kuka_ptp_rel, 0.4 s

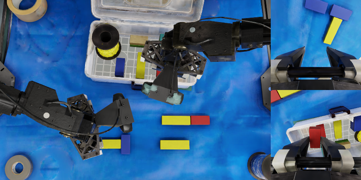R joints -6 11 13 1 67 -79, 46 -84 112, 0 -1 -100, 31 95 -1, 26. L joints -18 8 24 0 58 -35, -113 132 80, 0 0 -100, -96 -29 0, 50. Camera -159 6 787, 21 0 -98, 0 -100 0

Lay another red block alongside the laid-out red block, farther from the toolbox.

R: PTP_REL {A1 5.51, A2 -3.87, A3 5.38, A4 0.33, A5 -1.62, A6 15.40}
R: GRIP(14.1)
L: PTP_REL {A1 7.48, A2 -2.62, A3 -0.30, A4 -0.19, A5 2.23, A6 -1.22}
L: GRIP(51.2)
